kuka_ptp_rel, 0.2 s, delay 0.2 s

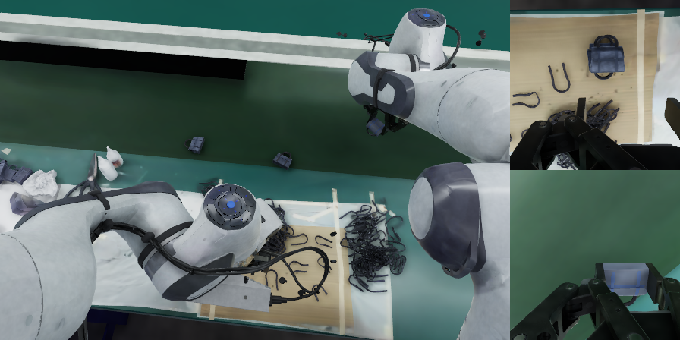R joints 1 36 0 -95 -1 130 -135, 679 -292 100, -1 -1 -100, -70 -71 1, 41. L joints -37 -11 -9 -157 0 146 -47, 268 29 134, 1 3 -100, 2 100 3, 75. Camera 63 -36 966, 46 5 -89, 10 -99 0

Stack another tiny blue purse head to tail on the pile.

R: PTP_REL {A1 3.08, A2 -8.30, A3 0.08, A4 -10.63, A5 0.03, A6 2.28, A7 16.82}
R: GRIP(0.5)
L: PTP_REL {A1 1.87, A2 4.86, A3 4.69, A4 5.77, A5 0.88, A6 -0.44, A7 18.15}
L: GRIP(75.5)
